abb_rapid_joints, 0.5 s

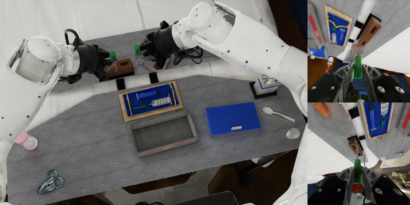R joints -2 -54 -3 -78 -114 -32 -36, 547 8 338, 25 69 -68, -94 35 1, 18. L joints 4 -39 -4 -84 119 -36 41, 541 84 341, 32 -65 -69, 90 44 0, 18. Camera 72 65 1143, 35 -8 -93, -22 -98 0
T_ROB_R: MoveAbsJ [-1.7,-53.6,-2.9,-78.3,-113.7,-31.7,-36.1], vmax, fine, tool0;
T_ROB_R: g_MoveTo 17.9;
T_ROB_L: MoveAbsJ [4.2,-39.4,-3.8,-83.6,118.9,-36.0,40.6], vmax, fine, tool0;
T_ROB_L: g_MoveTo 18.0;

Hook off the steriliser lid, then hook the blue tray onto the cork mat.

T_ROB_R: MoveAbsJ [-1.4,-62.9,-2.7,-68.4,-113.6,-31.6,-37.4], vmax, fine, tool0;
T_ROB_R: g_MoveTo 0.0;
T_ROB_L: MoveAbsJ [2.7,-42.2,-2.4,-74.3,121.8,-32.9,46.9], vmax, fine, tool0;
T_ROB_L: g_MoveTo 0.0;
